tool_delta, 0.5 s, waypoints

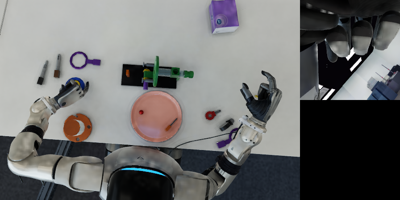R 287 631 132, -45 20 87, -70 53 -48, 47, tips -16 -67 127, -16 -128 125, -1 -82 78, 13 -84 74, 29 -88 66. L -280 847 166, -8 76 64, 99 -1 12, 73, tips 13 44 135, 11 137 134, 20 80 83, 32 82 74, 44 86 63. Camera 899, 0 99 12, 100 0 0

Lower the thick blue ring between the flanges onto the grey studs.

R500500500500500500501t500499500i500501500r500500500 L541549468511455445458t500500500m500500500
